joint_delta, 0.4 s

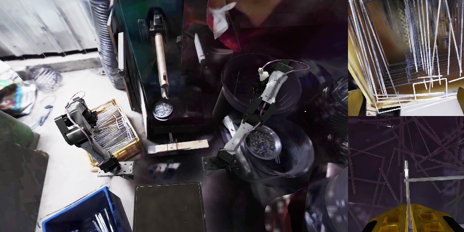R joints -38 124 129 -84 -10 -33, 374 -565 558, 27 2 -96, -6 -100 -4, 3. L joints 28 104 67 -53 0 -78, 275 458 398, -2 -1 -100, 96 29 -2, 93. Camera -197 -32 1355, 47 -2 -88, -6 -100 -1

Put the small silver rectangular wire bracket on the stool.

R498481493504497498497 L500500500500500500501
